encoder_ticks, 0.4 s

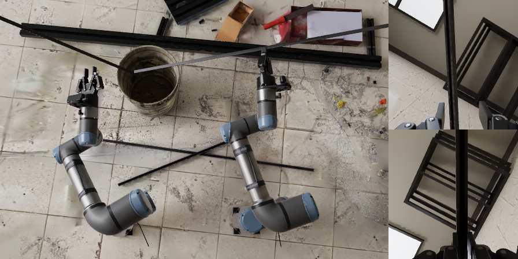R joints -72 -89 -94 3 72 63, 675 -338 667, 100 0 0, 0 -45 -89, 14. L joints -60 -87 -113 20 60 -31, 634 392 553, 100 0 0, 0 -86 52, 44. Camera -4 -3 2386, 20 -2 -98, -1 -100 2
1233,1037,976,2082,2864,2764,14,1366,1059,761,2272,2730,1693,44

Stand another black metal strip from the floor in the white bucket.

1391,1022,1036,2039,2704,2571,0,1366,1059,761,2272,2730,1693,44
